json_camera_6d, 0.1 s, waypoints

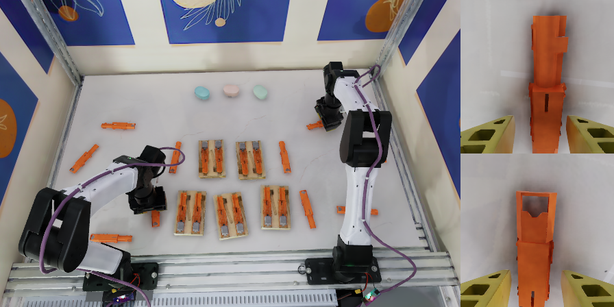R 334 -111 1151, 7 40 91, 31 86 -40, 36. L -234 170 991, 1 53 85, 99 -13 8, 35. Camera 954, -2 -51 -86
{"right": {"position": [0.334, -0.111, 1.151], "rotation": [0.949, -0.308, 0.060, 0.305, 0.863, -0.403], "gripper": 0.036}, "left": {"position": [-0.234, 0.170, 0.991], "rotation": [-0.152, -0.838, 0.523, 0.988, -0.131, 0.076], "gripper": 0.035}}

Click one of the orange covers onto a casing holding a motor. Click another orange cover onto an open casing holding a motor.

{"right": {"position": [0.334, -0.111, 1.152], "rotation": [0.952, -0.302, 0.053, 0.297, 0.866, -0.404], "gripper": 0.036}, "left": {"position": [-0.232, 0.165, 0.994], "rotation": [-0.154, -0.848, 0.508, 0.988, -0.139, 0.068], "gripper": 0.036}}
